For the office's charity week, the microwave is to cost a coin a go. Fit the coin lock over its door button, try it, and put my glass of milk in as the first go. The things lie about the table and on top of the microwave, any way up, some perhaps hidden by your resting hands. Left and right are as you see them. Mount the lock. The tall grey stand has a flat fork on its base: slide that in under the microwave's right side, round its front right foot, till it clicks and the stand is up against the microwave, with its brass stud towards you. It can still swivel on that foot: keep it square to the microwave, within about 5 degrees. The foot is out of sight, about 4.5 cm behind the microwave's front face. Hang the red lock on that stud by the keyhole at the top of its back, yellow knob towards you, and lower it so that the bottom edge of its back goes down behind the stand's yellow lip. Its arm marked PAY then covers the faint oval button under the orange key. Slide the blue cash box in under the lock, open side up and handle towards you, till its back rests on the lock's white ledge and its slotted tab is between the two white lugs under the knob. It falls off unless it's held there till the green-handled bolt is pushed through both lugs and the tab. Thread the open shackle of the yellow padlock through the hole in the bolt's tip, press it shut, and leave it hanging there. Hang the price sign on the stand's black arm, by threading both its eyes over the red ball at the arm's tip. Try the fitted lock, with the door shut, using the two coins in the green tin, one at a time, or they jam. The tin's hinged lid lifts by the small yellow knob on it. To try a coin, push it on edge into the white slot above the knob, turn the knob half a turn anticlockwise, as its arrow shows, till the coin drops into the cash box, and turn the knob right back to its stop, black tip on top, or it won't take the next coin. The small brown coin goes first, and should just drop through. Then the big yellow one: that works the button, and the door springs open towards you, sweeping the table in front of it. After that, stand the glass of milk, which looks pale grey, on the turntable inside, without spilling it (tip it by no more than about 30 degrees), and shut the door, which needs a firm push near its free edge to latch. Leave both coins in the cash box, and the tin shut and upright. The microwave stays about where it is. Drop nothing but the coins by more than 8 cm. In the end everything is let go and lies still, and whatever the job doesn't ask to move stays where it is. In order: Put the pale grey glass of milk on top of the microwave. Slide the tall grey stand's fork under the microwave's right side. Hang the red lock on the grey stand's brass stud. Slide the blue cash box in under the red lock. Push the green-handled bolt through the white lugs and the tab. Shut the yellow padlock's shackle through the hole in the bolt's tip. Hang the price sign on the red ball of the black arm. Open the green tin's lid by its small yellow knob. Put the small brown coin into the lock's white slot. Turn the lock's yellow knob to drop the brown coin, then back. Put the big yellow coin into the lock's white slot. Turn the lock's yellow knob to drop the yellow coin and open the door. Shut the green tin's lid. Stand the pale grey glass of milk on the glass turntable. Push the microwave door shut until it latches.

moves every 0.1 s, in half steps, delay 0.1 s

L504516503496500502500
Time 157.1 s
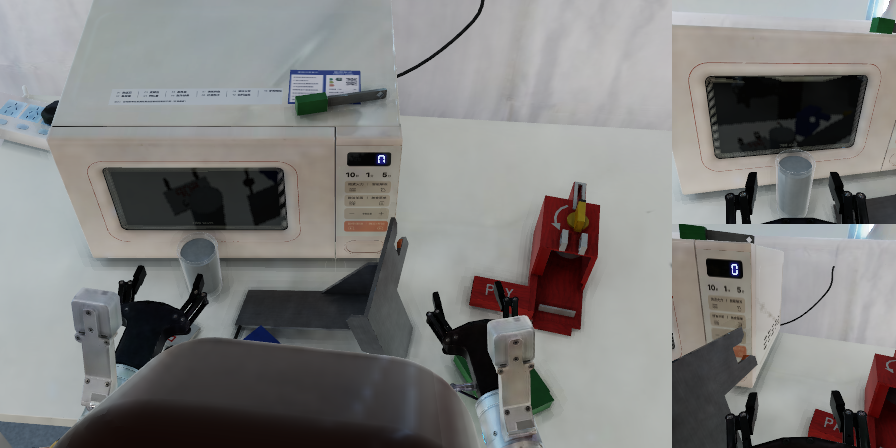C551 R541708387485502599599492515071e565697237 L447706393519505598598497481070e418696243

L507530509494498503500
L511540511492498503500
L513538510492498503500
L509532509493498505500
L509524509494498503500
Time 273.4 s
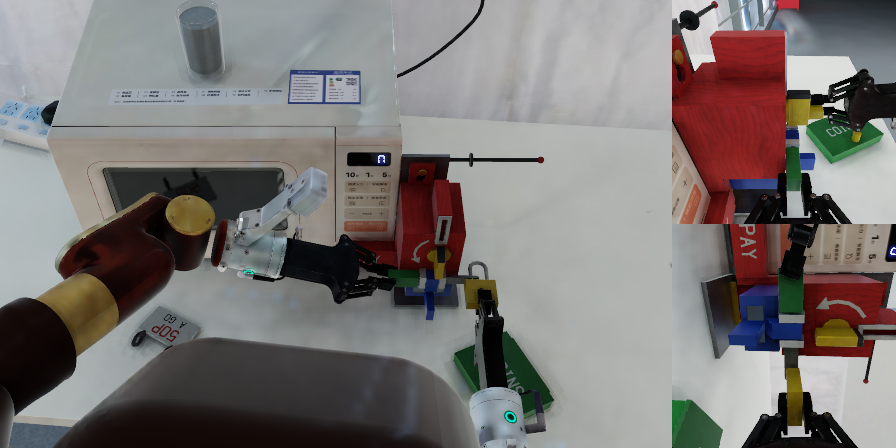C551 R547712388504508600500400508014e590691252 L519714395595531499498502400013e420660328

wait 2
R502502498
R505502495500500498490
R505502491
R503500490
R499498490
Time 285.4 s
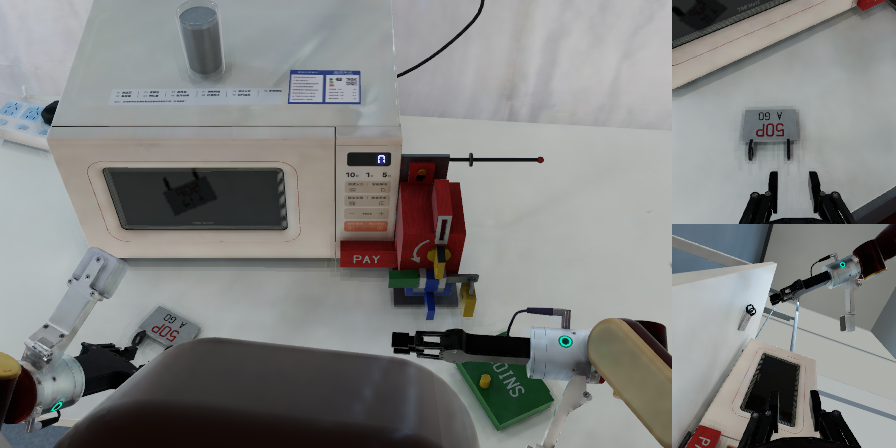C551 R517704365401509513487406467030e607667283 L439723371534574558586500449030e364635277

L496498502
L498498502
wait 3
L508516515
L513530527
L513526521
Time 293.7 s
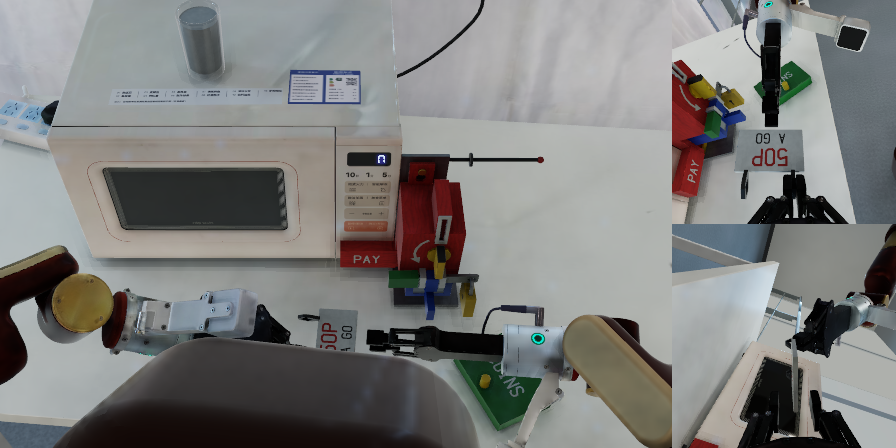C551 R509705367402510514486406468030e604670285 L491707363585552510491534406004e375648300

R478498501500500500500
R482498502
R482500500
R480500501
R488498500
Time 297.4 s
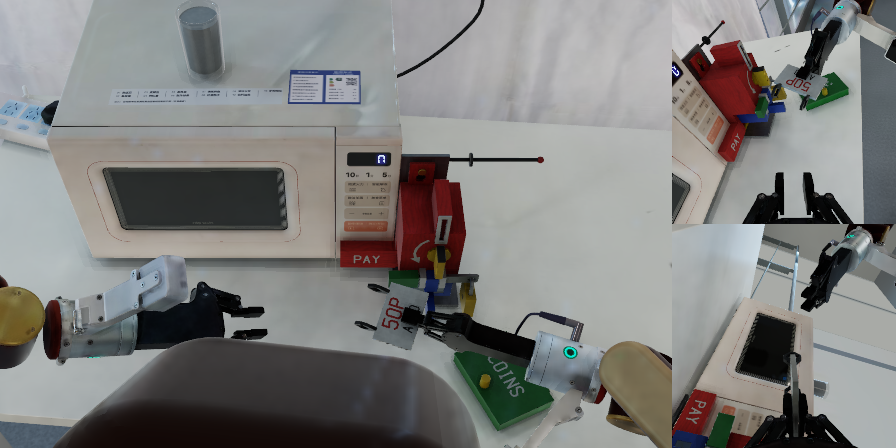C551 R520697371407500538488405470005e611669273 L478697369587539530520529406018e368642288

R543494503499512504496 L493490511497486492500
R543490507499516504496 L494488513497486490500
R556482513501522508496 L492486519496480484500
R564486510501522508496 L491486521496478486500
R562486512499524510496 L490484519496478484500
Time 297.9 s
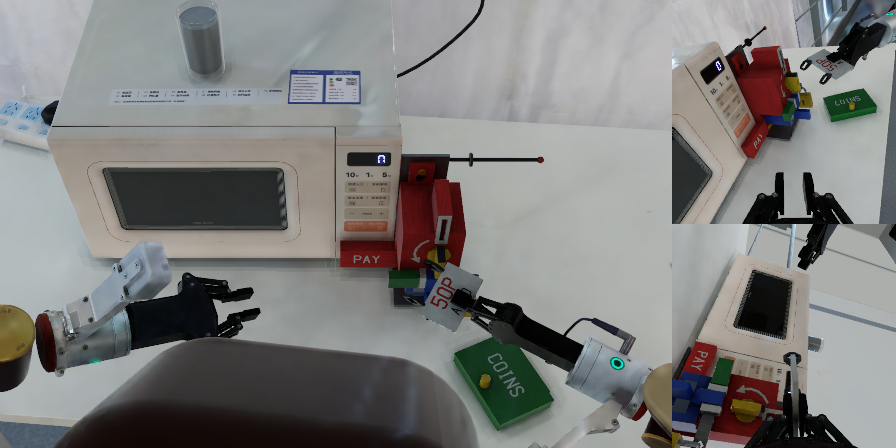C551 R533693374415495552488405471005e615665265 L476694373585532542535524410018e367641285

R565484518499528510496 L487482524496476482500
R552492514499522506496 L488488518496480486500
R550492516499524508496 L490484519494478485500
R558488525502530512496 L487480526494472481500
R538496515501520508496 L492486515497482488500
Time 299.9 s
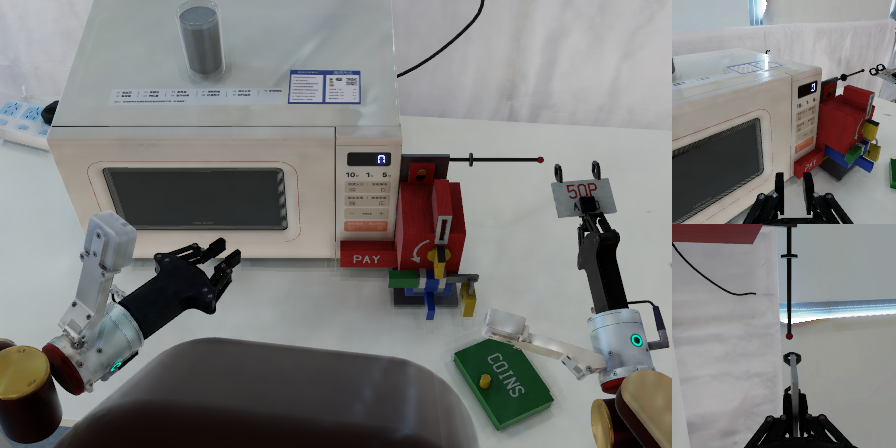C551 R577685407493474596499403474005e603680262 L469685386564514575576501435018e367643284

R508498515501506504496
R497498508500502502496
R491498505
R482498504500502500496
R482500504
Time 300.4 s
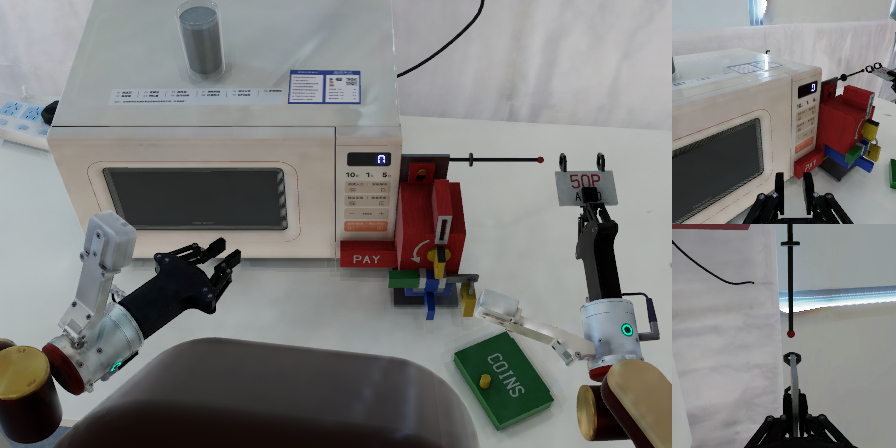C551 R578685410499474597499403474005e600683265 L469685386564514575576501435018e367643284

R480500505500502502496
R484500504
R486500504
R494500503
hold
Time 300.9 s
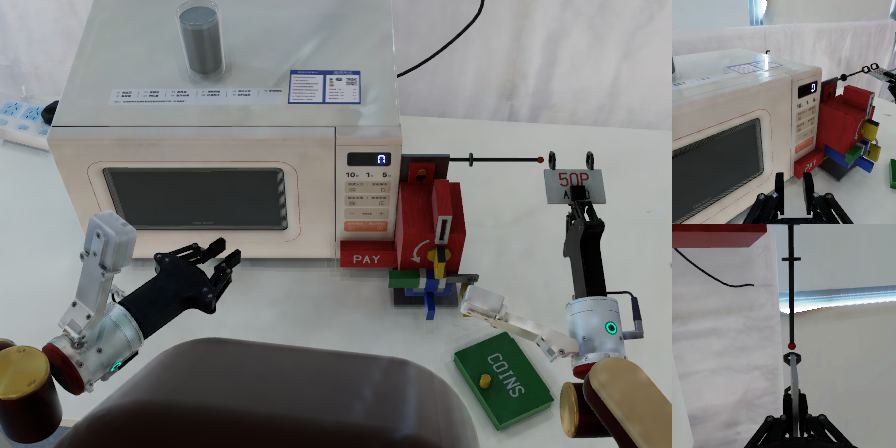C551 R575685411501474597500403474005e598684266 L469685386564514575576501435018e367643284

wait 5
R496500499
R490500497
R486500498
R486502498
R490500499
R490500499
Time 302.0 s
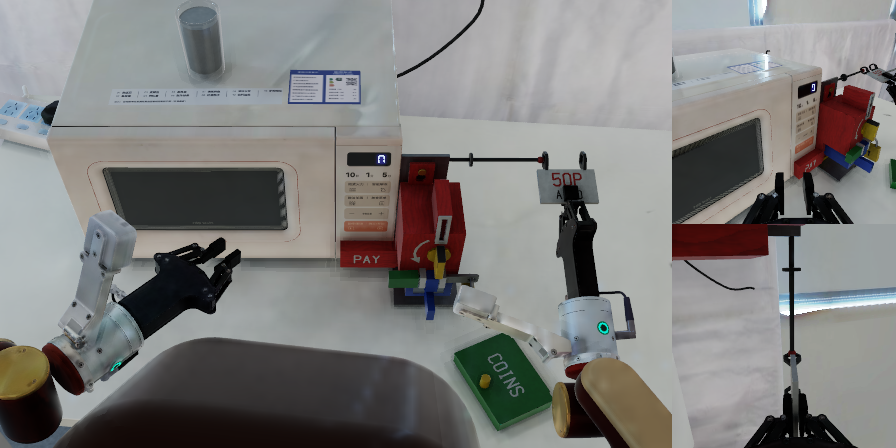C551 R572685410501474597500403474005e597684267 L469685386564514575576501435018e367643284

R488500500
R488498500
R488498500
R490498499
R492498499
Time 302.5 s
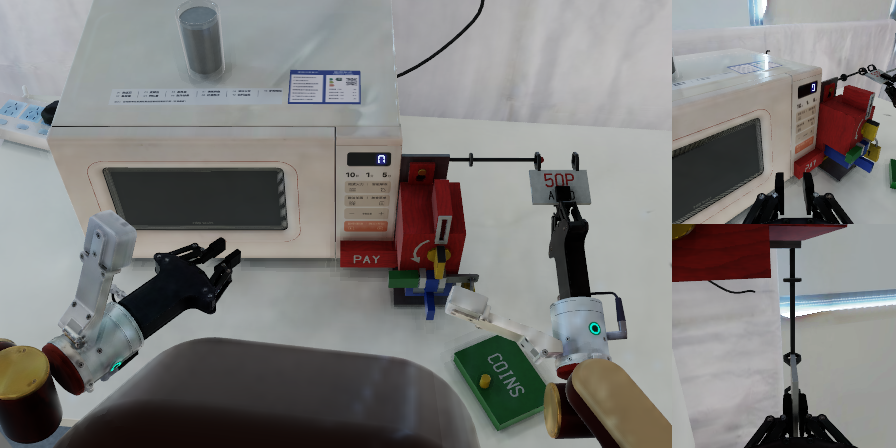C551 R570685410501474597500403474005e596685267 L469685386564514575576501435018e367643284

R496498501
hold
hold
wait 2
R484500498
R467500498
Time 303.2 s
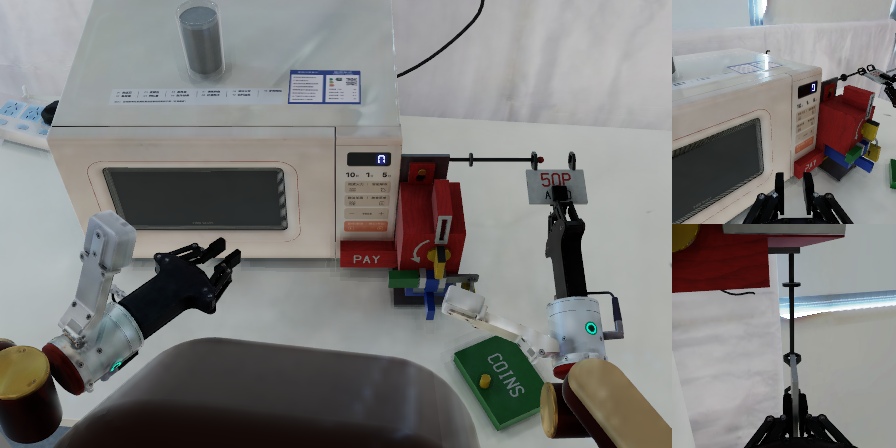C551 R569685410501474597500403474005e595685267 L469685386564514575576501435018e367643284

R472498500
R476498501
R478498501
R478498499
R486498500
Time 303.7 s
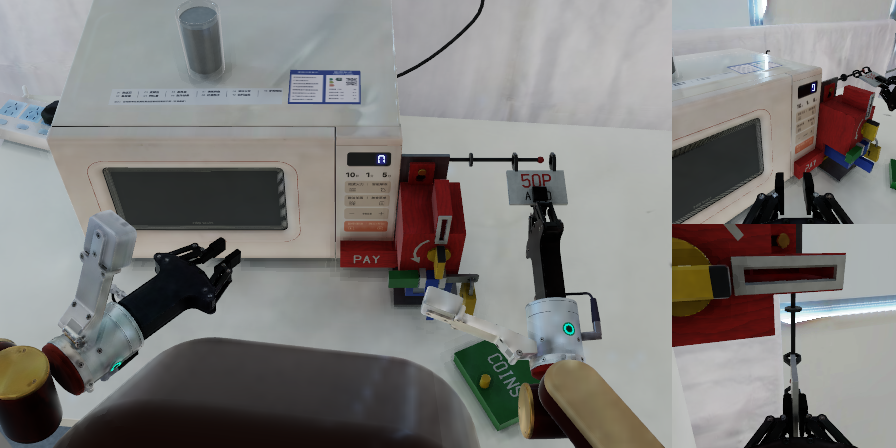C551 R562685410501474597500403474005e593687268 L469685386564514575576501435018e367643284

R488498500
R488498500
R488498500
R488498500
R488498500
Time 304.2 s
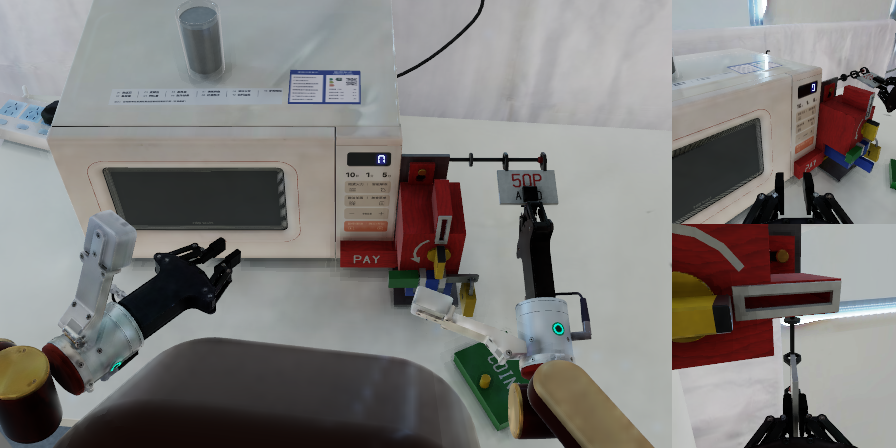C551 R560685410501474597500403474005e592687269 L469685386564514575576501435018e367643284

R488498500
R488498500
R492498501
R496498501
hold
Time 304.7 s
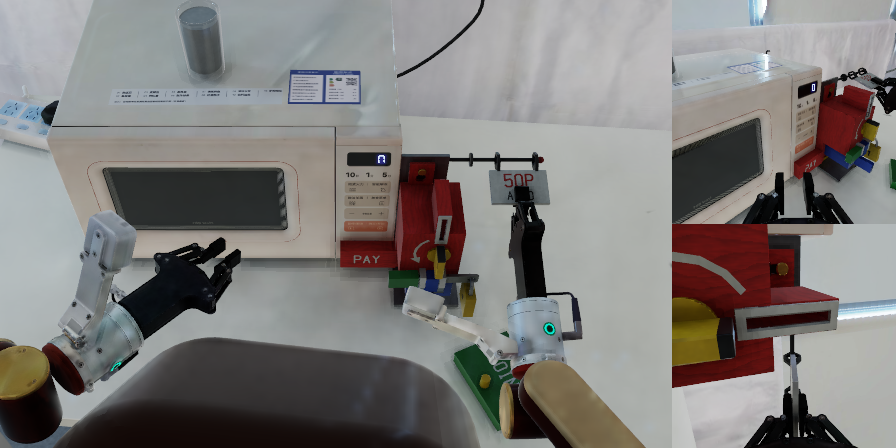C551 R557685410500474597500403474005e591688269 L469685386564514575576501435018e367643284

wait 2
R492502499
R486502500
R482502500
R486502502
R486504502
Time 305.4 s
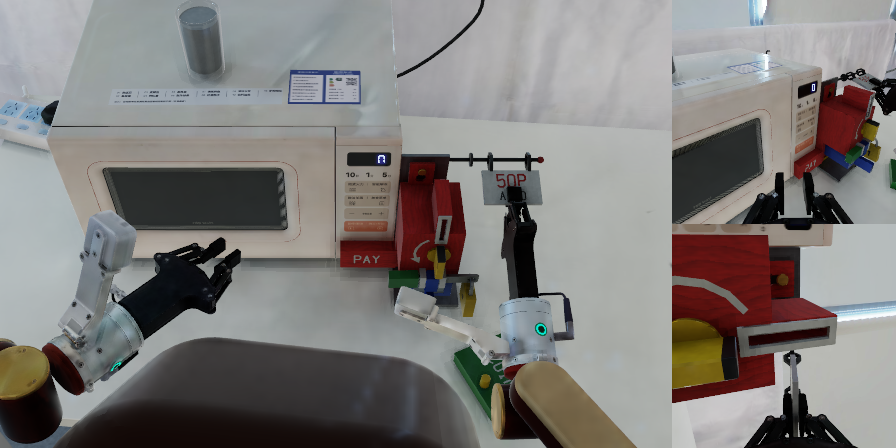C551 R555685410500474597500403474005e590689270 L469685386564514575576501435018e367643284

R486504502
R488502500
R496500501500500502540
R500500500500500502540
R502500500500500502534
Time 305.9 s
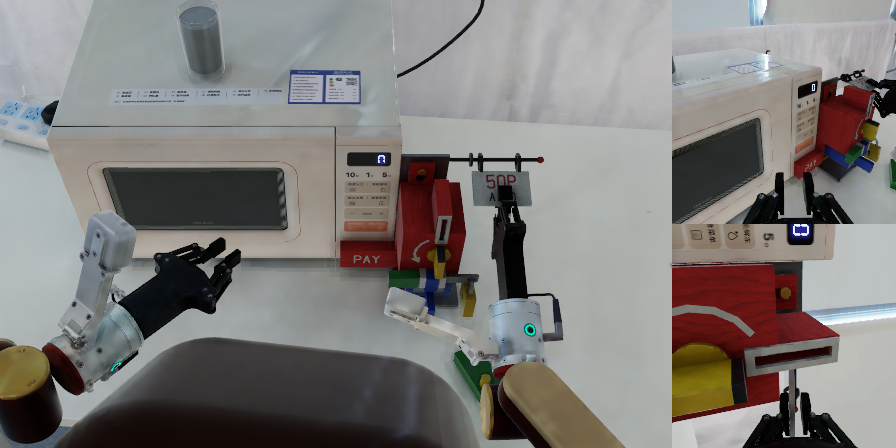C551 R552685410500474597500403474021e588689270 L469685386564514575576501435018e367643284

R502500500500500500515
hold
hold
hold
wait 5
R501506474
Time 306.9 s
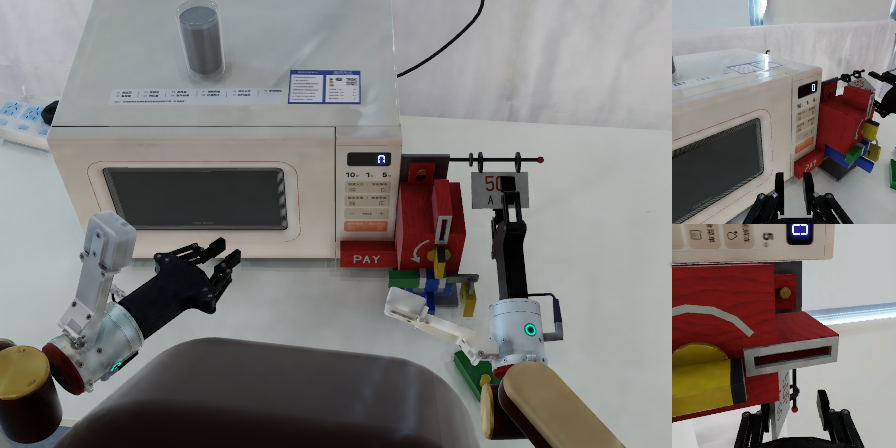C551 R552685410500474597500403474045e588689269 L469685386564514575576501435018e367643284

R502514449
R500522434499500504500
R501524427497498506500
R500518454
R502514469492496515487
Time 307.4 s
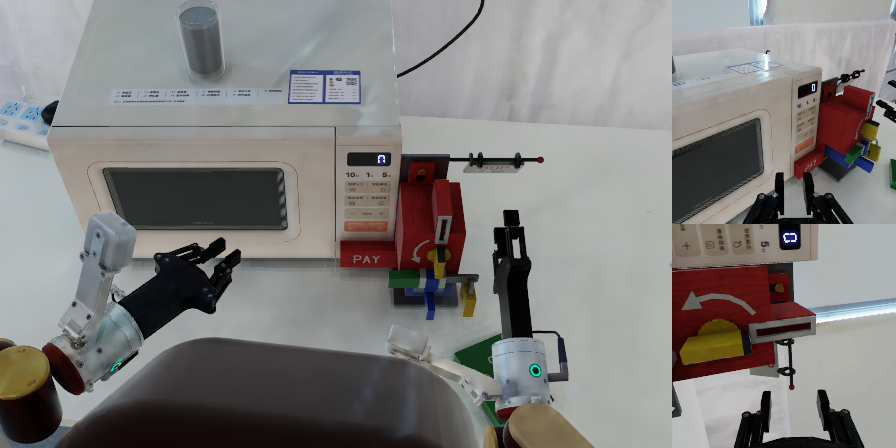C551 R552688398500475597503403475045e591689260 L469685386564514575576501435018e367643284

R502506471487494528487
R502506466484492532485
R501508464484492534492
R501508464484490534500
R499510464484490534500
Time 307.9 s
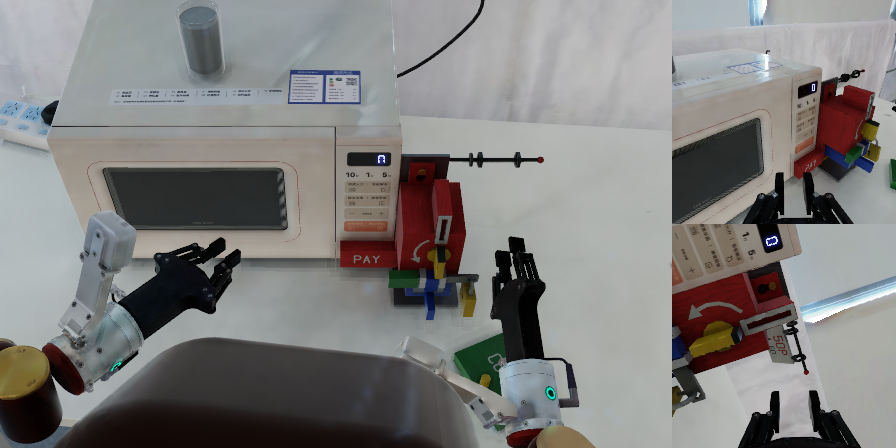C551 R552690390499486599530405487028e594688251 L469685386564514575576501435018e367643284

R502512466484492532500
R502518466484492532500
R502522466484490534500
R502524466484490534500
R504528465484492532500
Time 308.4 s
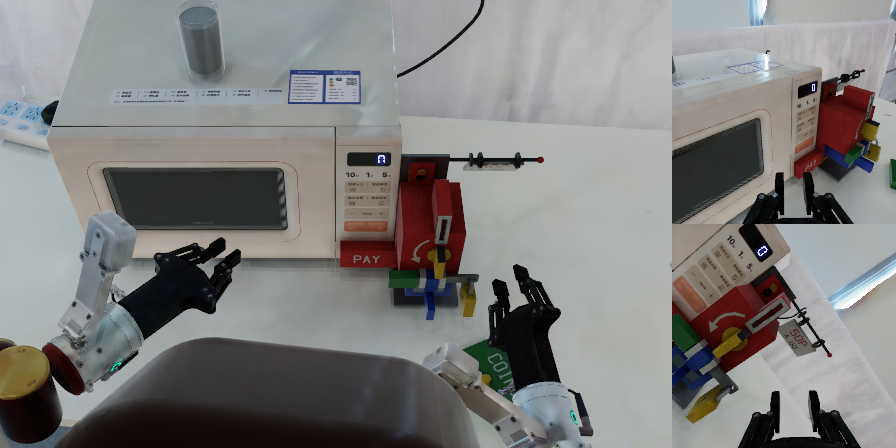C551 R551694382492499600558419504027e598684241 L469685386564514575576501435018e367643284

R503532463484492532500
R503536463484492532500
R504538465484492532500
R502542466484490532500
R504546465482490533500
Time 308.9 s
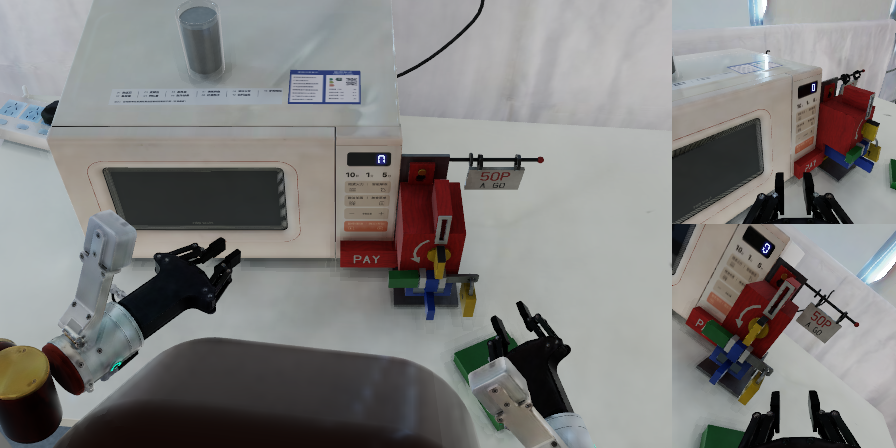C551 R551702373482509598579442520027e600680232 L469685386564514575576501435018e367643284

R506552465482492533500
R506552465484492532500e496490472
R506558465482492533500
R508558469484494530500
R505538479490496517500
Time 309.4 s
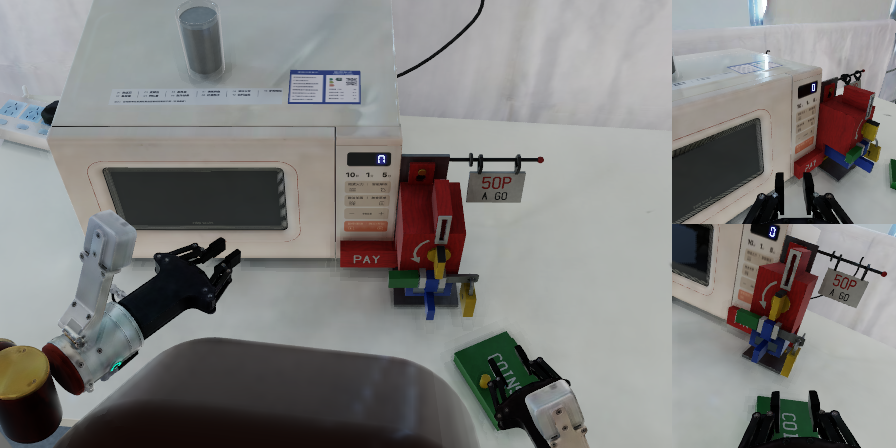C551 R551713365469515594590473534027e600677226 L469685386564514575576501435018e367643284

R504534483492496515500
R502530484490496519500
R506534483490498515500
R502524486494498513500
R503518492495498509500
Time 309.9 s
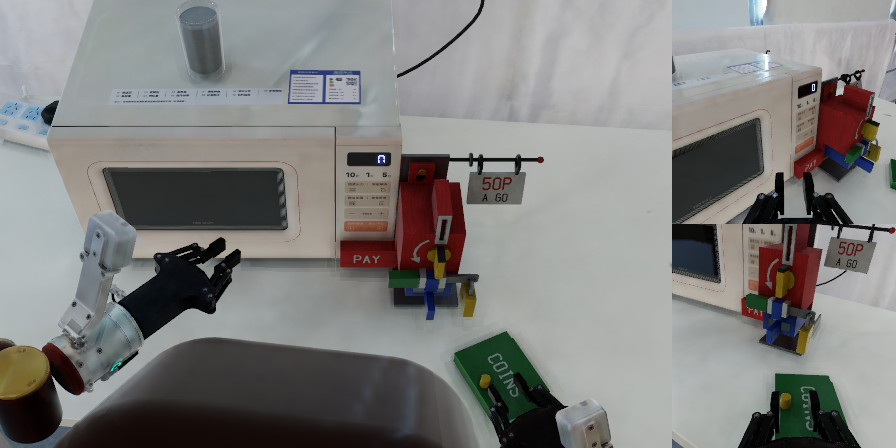C551 R551721360463517591592490539027e600676225 L469685386564514575576501435018e367643284

R503516494497498506500
R503514494497498506500
R503516494495498507500
R501514492495498509500
R501514492497498508500
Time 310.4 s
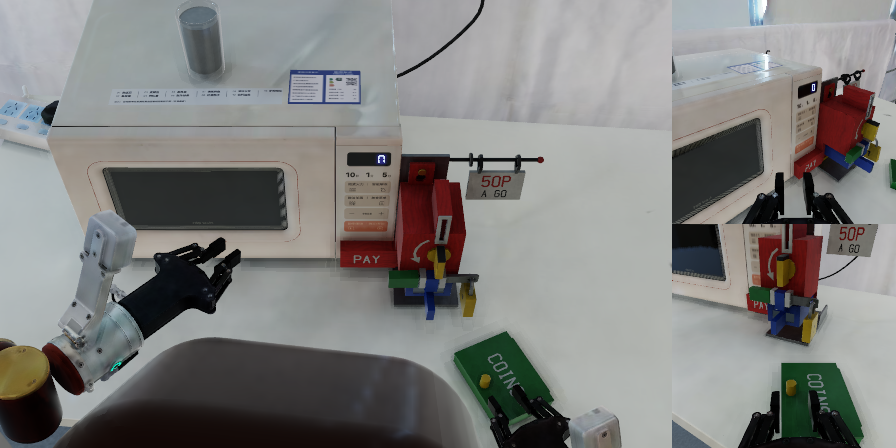C551 R551724358460517590591498541027e600676224 L469685386564514575576501435018e367643284

R501512496
R502508498
hold
hold
hold
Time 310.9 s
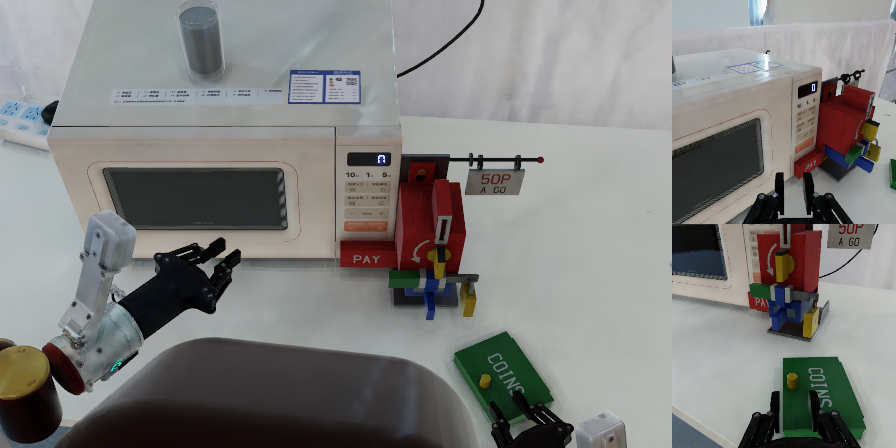C551 R551725357459517589591500542027e600676224 L469685386564514575576501435018e367643284

hold
hold
hold
hold
hold
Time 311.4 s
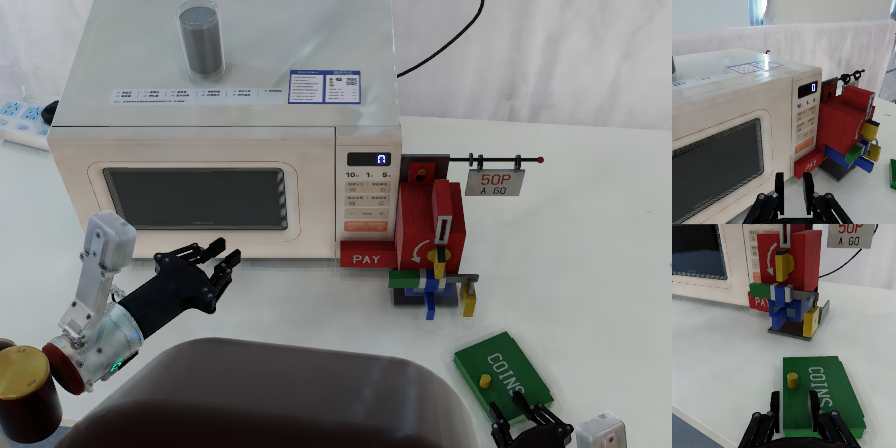C551 R551726357459517589591501542027e600676225 L469685386564514575576501435018e367643284

R492504517
R486506532
R483504538
R483504540
R484504536
R486502530
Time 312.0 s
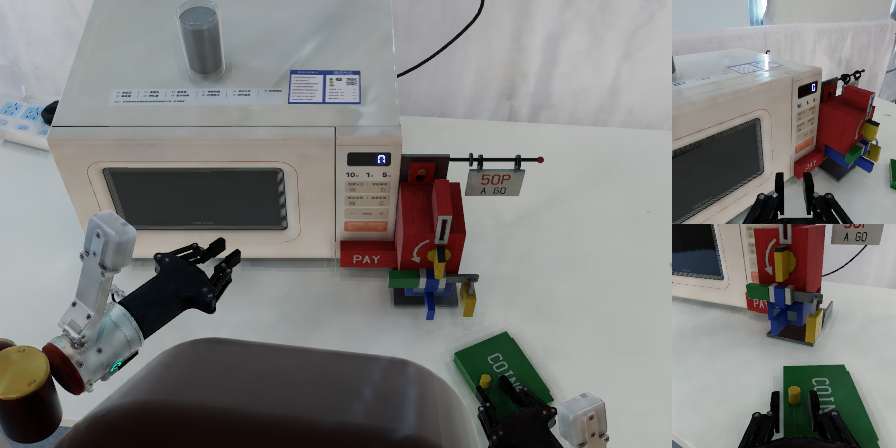C551 R548727365459517589591501542027e597681229 L469685386564514575576501435018e367643284

R492500517500500500494
R499500506500500500494
R502500502500500500488
R500500500500500500488
R500500500500500500490
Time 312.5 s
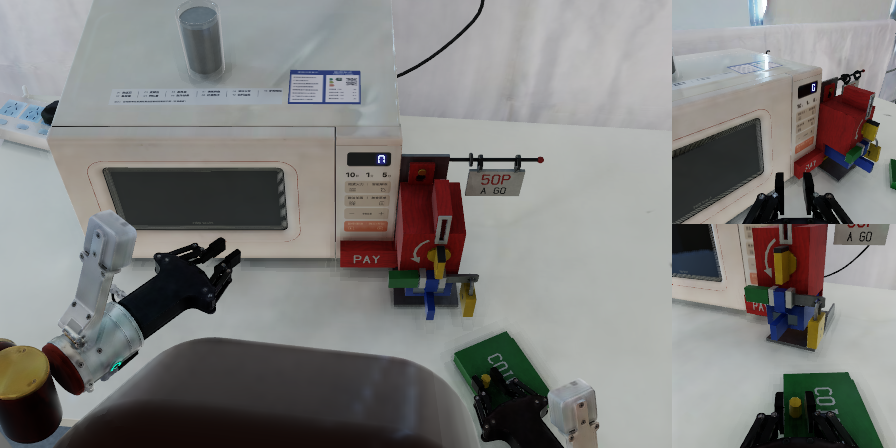C551 R547728368459517589591501542017e596683232 L469685386564514575576501435018e367643284

R500500500500500500492
R500500500500500500493
R500500500500500500495
R500500500500500500495
R502494502495500509504
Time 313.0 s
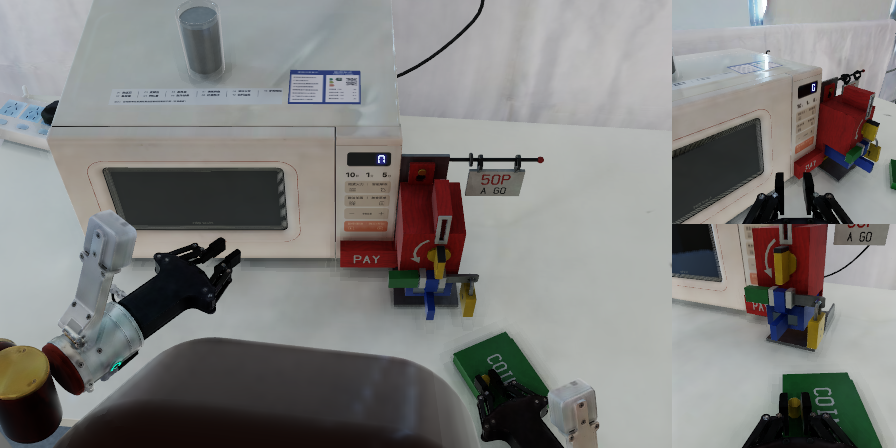C551 R547728368459517589591501542012e596683232 L469685386564514575576501435018e367643284

R504488501492500517500
R508484503489500524500
R510480503486500530500
R513480504484500530500
R515480504484500530500
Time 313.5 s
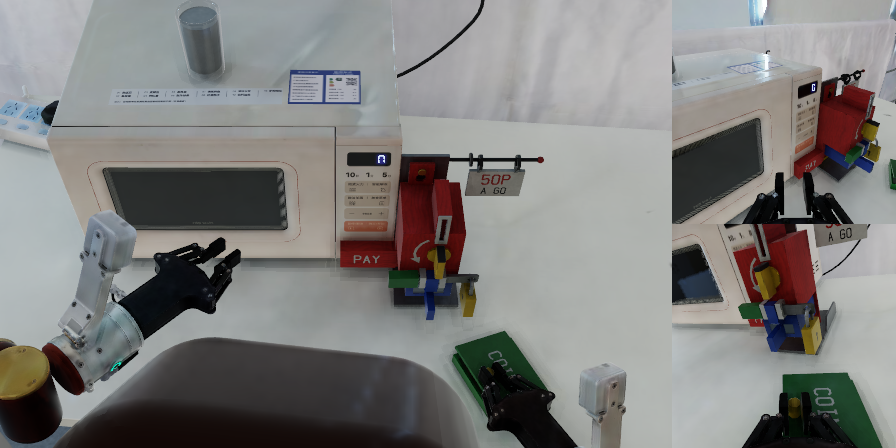C551 R548724368455516588588524541012e596683232 L469685386564514575576501435018e367643284

R515482504484500532500
R517482504484500532500
R519484506484500532500
R519484508486500532500
R521486509486502532500
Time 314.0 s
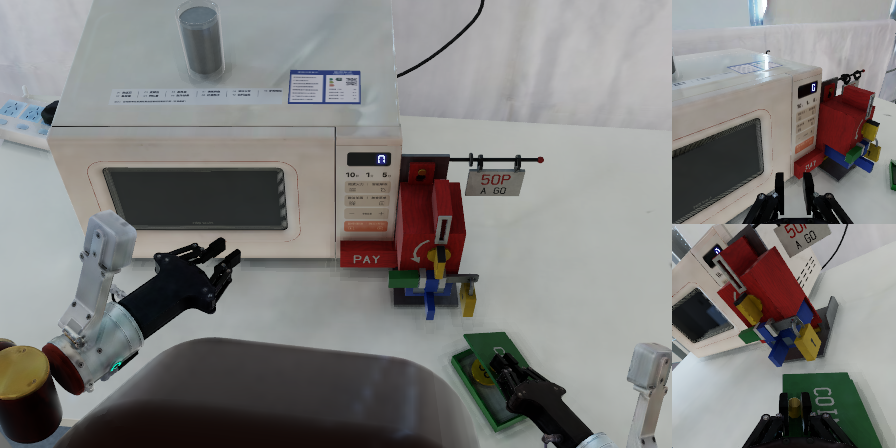C551 R551719369449514585575556535012e597682233 L469685386564514575576501435018e367643284

R524486511484502532500
R524488511484500532500
R524490511484500532500
R524492511484500532500
R526492511486500532500
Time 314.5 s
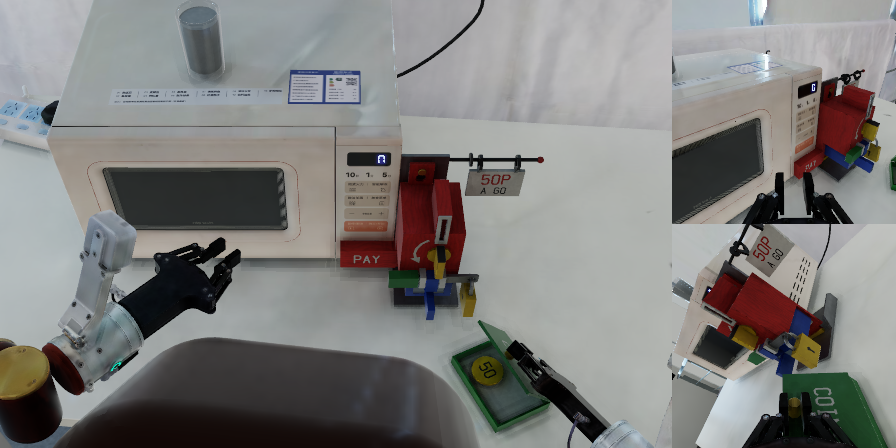C551 R555715371446511583556579526012e597683235 L469685386564514575576501435018e367643284

R526494513486500532500
R526496513484502532500
R526498513484502532500
R526498513484500532500
R528502513484500532500
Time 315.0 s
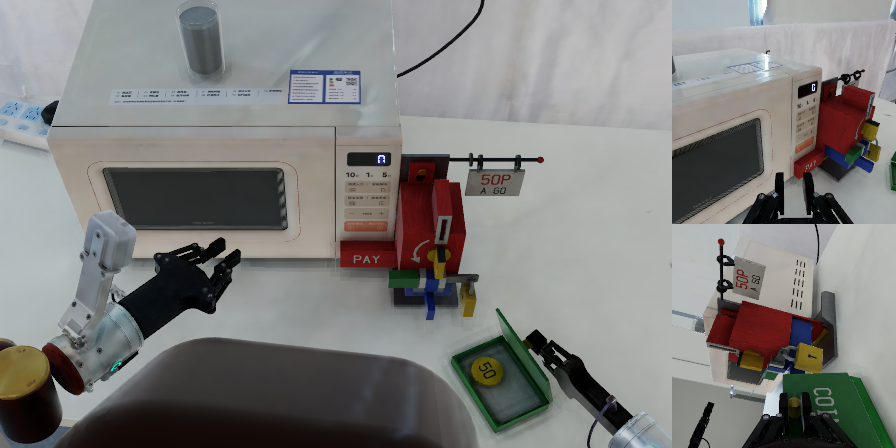C551 R561714374443504582525596512012e596685239 L469685386564514575576501435018e367643284

R528502513484502532500
R528504513484502532500
R524504513486500530500
R517504510492500519500
R515504508494500515500
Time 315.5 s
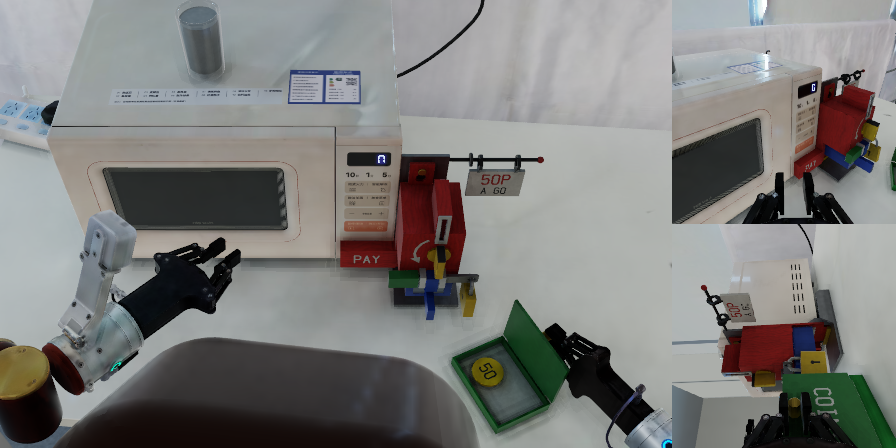C551 R567714376443499582497600499012e595687244 L469685386564514575576501435018e367643284

R513506506490500517500
R513506508490500519500
R509504505494500513500
R509504505494500513500
R511506505492500517500
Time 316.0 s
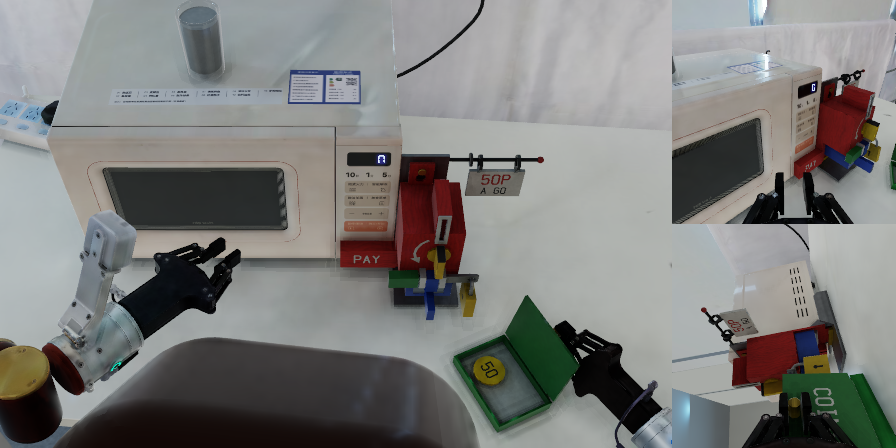C551 R570715378443496582482598492012e594688247 L469685386564514575576501435018e367643284

R507504505495500511515
R502502504498500502515
R498500500500500500512
hold
hold
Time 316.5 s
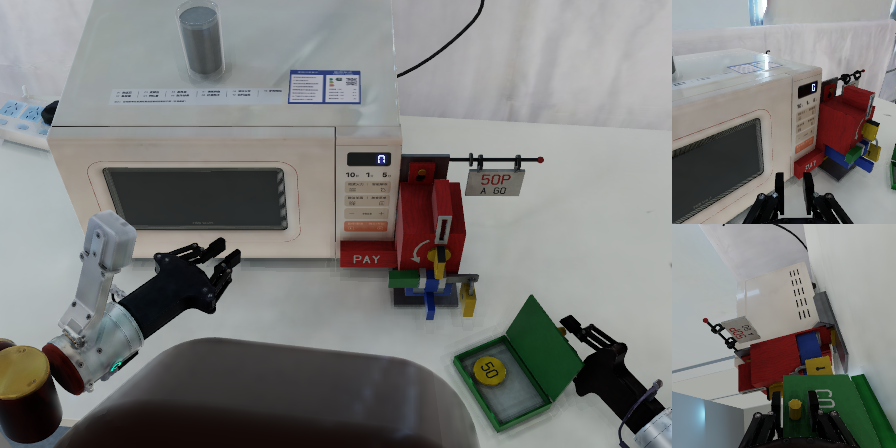C551 R571716379444495582476596490025e593688248 L469685386564514575576501435018e367643284

hold
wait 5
R516496480 L526504495497506504519
R529494460 L553508491493514511519
R528480464501496494500 L571500489496520513523
R517466478504494487500e540468483 L573498491496522513513
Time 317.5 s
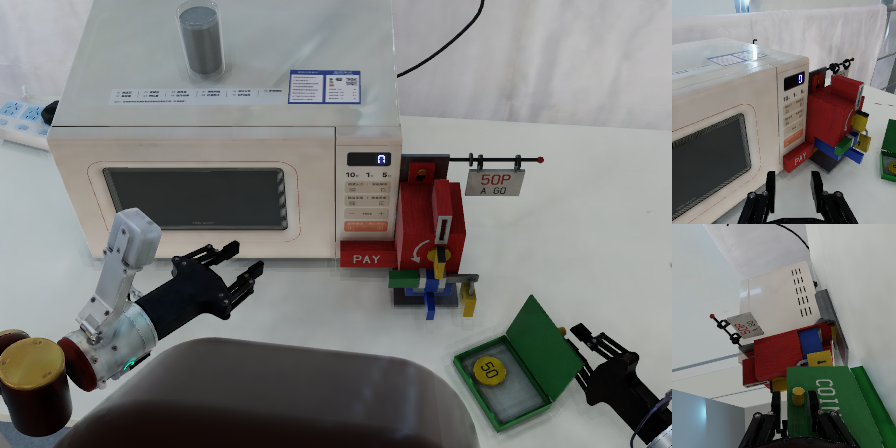C551 R574715374443495582476597490025e595686245 L476687384568520571572502430037e368644287

R515454488508492485500e543464488 L569502491496520515508
R502458498508490483500 L566504496496518515500
R491456511510490483500 L568508493496520515500
R490446519512490480500 L570510493496520515500
R496464515509494489500e524478513 L540504499499512508500
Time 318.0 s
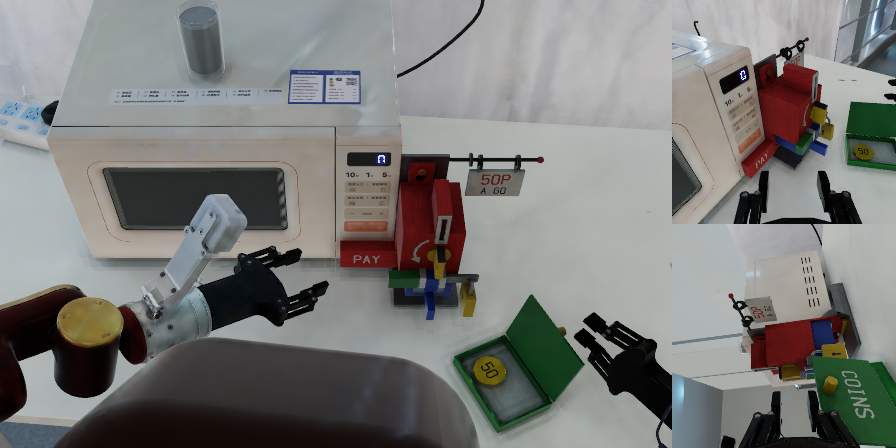C551 R575704373437497577490599496025e603680244 L494690381576534556557506418047e374649297

R495470507509494489500e525476509 L540510497499512508500e523520525
R488476500508492485500 L552524495496516513500e535524536
R490462503512490482500 L569522491494520513500
R494472503507494489500 L538512501497512508500
R496476497506494487500 L538516499499510508500
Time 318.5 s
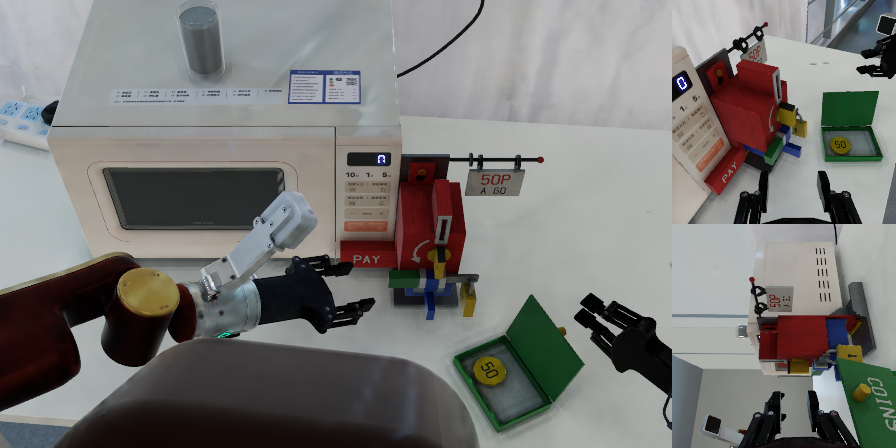C551 R573697374432499573502600503025e608676246 L508694379580543543545507411047e383653307

R490482487510492483500e524472495 L550532496496514513500
R492478483512492482500e526468495 L567534487494520515500
R490492487505494489500 L538522499497512510500
R491496479505494489500 L536524499497510508500
R490496471510492485500 L546538496496514513500
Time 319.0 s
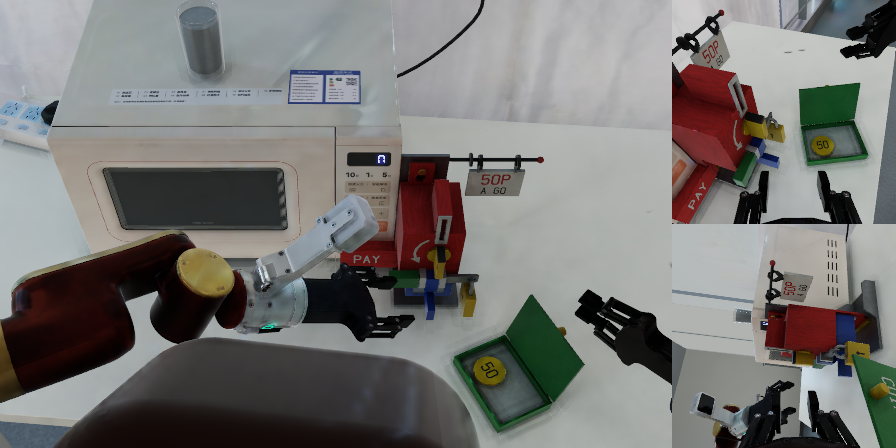C551 R570692372428502569514598511025e612671245 L520700377580551531533507406047e393655316

R490496465510490483500 L560542492496518515500
R491498477504494487500 L534528502499510510500
R492502471506494487500 L533530502497510508500e543510519
R488508457510492485500 L544542496496514513500e558512525
R488510451508492483500 L558544493496516513500
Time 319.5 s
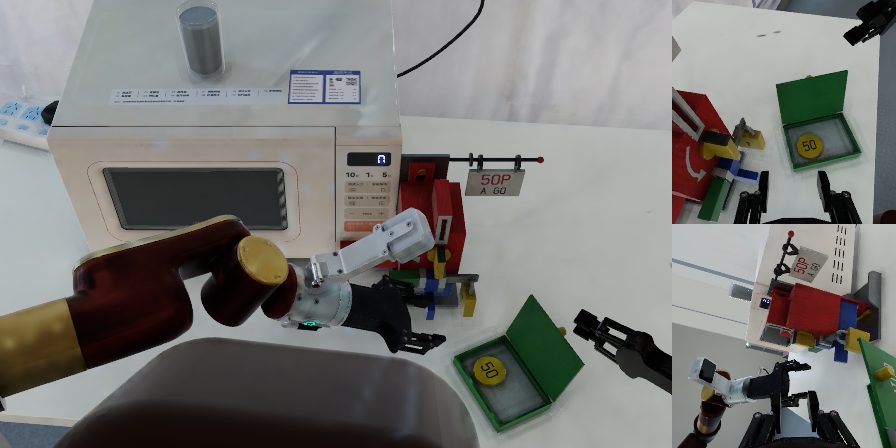C551 R568691364424506564526594521025e614666240 L532709375578560519520505402047e405656324

R491508465505494489500 L532532500497510508500
R494506472503496492500 L529534502497508508500
R495508474503496492500 L536540501497510510500
R493506475503496492500 L544536494497512510500
R495506480503496494500 L529530502499510508500
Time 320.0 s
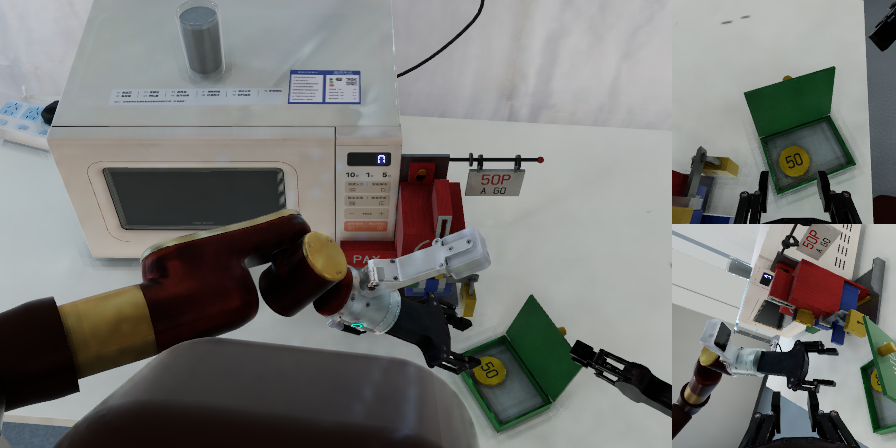C551 R566693356422510561533590527025e616662235 L543719373574567508509502400047e420657329

R496502486 L517520506501506506500
R499502494 L513518504501504504500
L514516502499504504500
L512514500499504504500
L510510503501504504500
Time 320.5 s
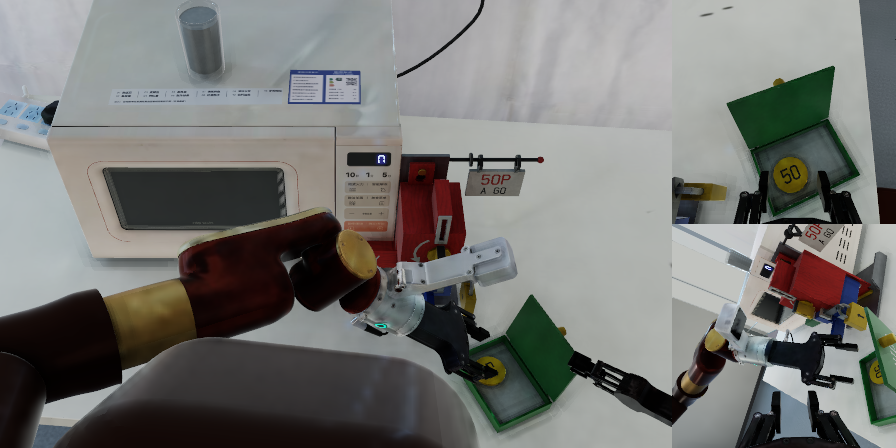C551 R565694353421511560535589529025e616661234 L549724372572570503503501400047e429656331

L508510503
L508510501501504504500
L508512501
L508510503501504504500
L502506504
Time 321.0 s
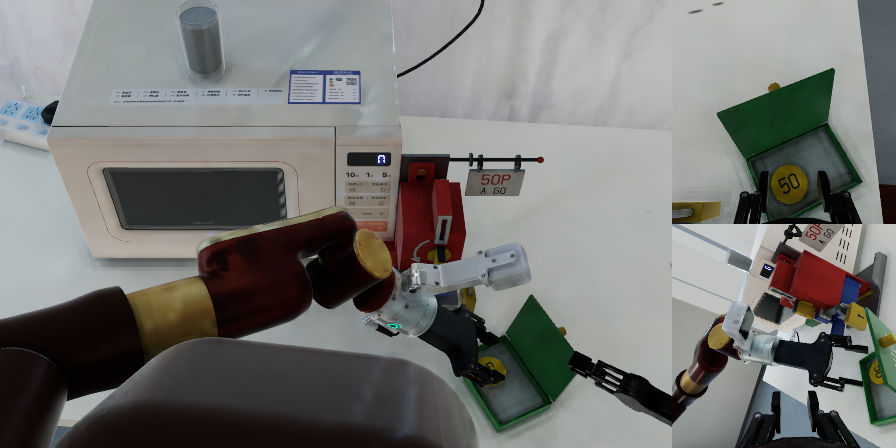C551 R565693354421511560535589529025e616660234 L551726372570571500500500400047e434656331

L499502506
L497500504
hold
hold
L498510502
L498520502
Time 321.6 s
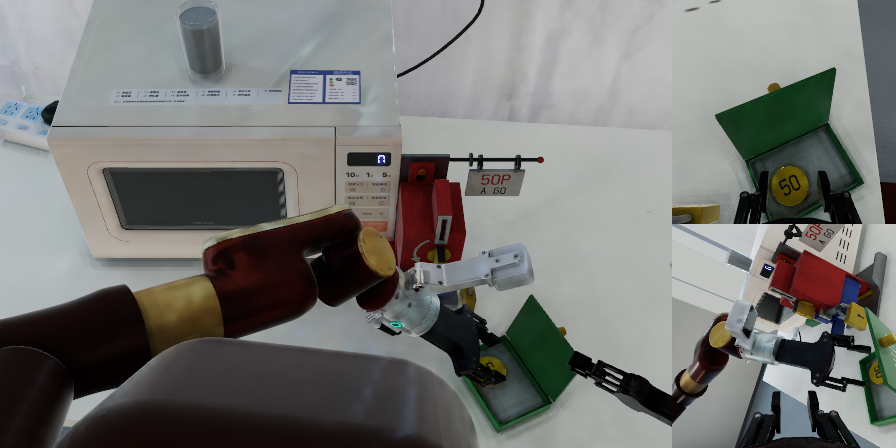C551 R565693354421511560535589529025e616660234 L552727372570572499500500400047e435656331

L498524500
L498522498
L500514500
L500512500
L498514500
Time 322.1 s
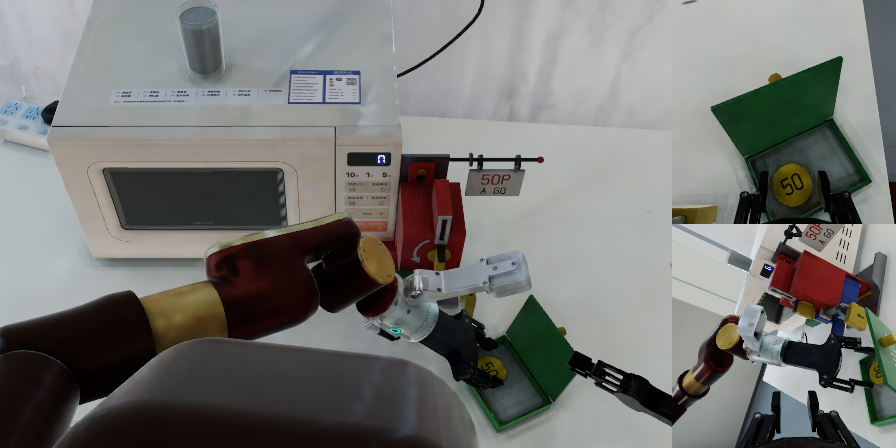C551 R565693354421511560535589529025e616660234 L552731373569572500499500400047e437657331

L498516498
L498516498
L500510500500500500494
L498506500500500500494
L500504500500500500488
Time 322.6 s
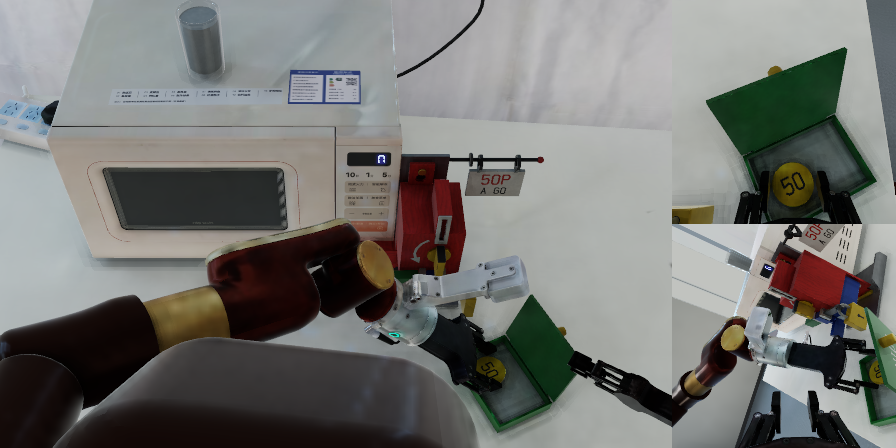C551 R565693354421511560535589529025e616660234 L552733373570572500500500400044e437658330

L500502498500500500488
L498502498500500500488
L498502500500500500494
L498504502500500500494
L498502502500500500494
